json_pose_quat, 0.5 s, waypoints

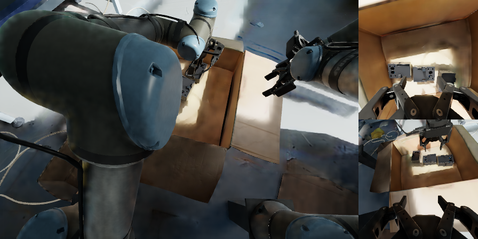R 474 -310 303, 0 50 -87, 92 -34 -19, 87. L 634 -61 189, -1 0 -100, -91 41 1, 88. Camera 117 2 838, 37 2 -93, 2 -100 -1
{"right": {"position": [0.474, -0.310, 0.303], "rotation": [0.214, -0.806, -0.533, -0.144], "gripper": 0.087}, "left": {"position": [0.634, -0.061, 0.189], "rotation": [0.001, 0.543, -0.840, -0.003], "gripper": 0.088}}

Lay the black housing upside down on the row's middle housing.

{"done": true}
